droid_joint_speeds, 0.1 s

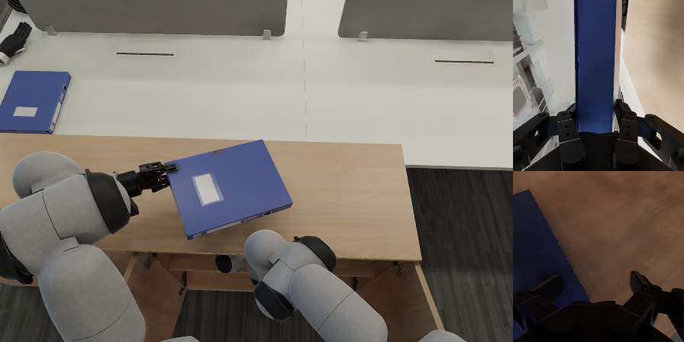R joints 44 98 -6 -66 -71 148 101, 476 44 42, 47 -36 -81, -57 -82 4, 85. L joints 21 37 14 -119 -82 78 -158, 524 298 571, 35 -94 0, 0 0 -100, 40. Camera 51 40 1504, 46 2 -89, 3 -100 0

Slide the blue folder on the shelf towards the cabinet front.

[-0.07, 0.00, 0.10, -0.08, -0.27, 0.00, 0.20, 0.00, 0.00, 0.00, 0.00, 0.00, 0.00, 0.00, 0.00, 1.00]
